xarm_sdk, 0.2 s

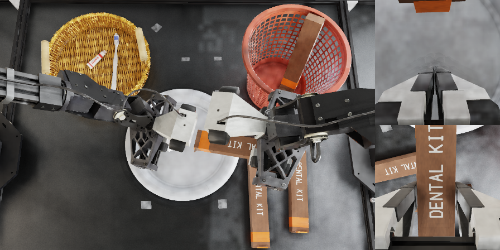R -18 -134 181, 3 8 -100, 97 -23 2, 34. L 22 26 34, -12 -43 -89, -97 26 0, 0. Camera -155 2 803, 28 -1 -96, 0 -100 1
right.set_servo_cartesian([-18.2, -134.3, 181.5, 179.0, -4.7, 76.9])
right.set_gripper_position(452)
left.set_servo_cartesian([22.2, 25.7, 34.3, 179.8, -26.7, -104.8])
left.set_gripper_position(0)

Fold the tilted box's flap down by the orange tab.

right.set_servo_cartesian([-14.8, -125.0, 199.4, 179.4, 2.6, 76.4])
right.set_gripper_position(0)
left.set_servo_cartesian([23.1, 26.7, 33.4, 179.8, -26.6, -104.4])
